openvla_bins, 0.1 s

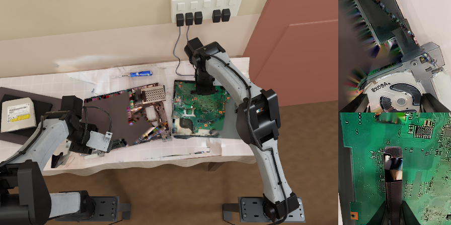R 137 -85 945, 10 35 93, 3 93 -35, 13. L -279 116 888, 11 37 92, -19 92 -35, 47. Camera 889, -3 -36 -93

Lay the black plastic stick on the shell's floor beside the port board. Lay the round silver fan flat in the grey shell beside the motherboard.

130 126 121 131 123 119 0 129 121 119 141 127 126 6
